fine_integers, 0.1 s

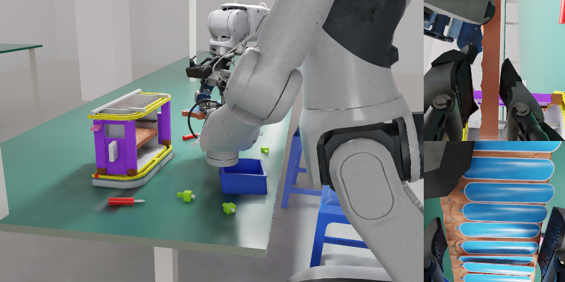R 326 -155 145, 12 24 -96, 91 -42 1, 80. L 320 -101 141, 39 -92 5, 1 -5 -100, 17. Camera -28 1159 452, 25 -92 -29, -97 -26 0
32561,-15529,14526,-25152,-15999,-3489,7956,32000,-10137,14113,-3987,19458,-20571,1705

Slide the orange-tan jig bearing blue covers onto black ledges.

32547,-15538,14521,-25148,-16009,-3491,10200,32014,-10126,14081,-4006,19445,-20568,0
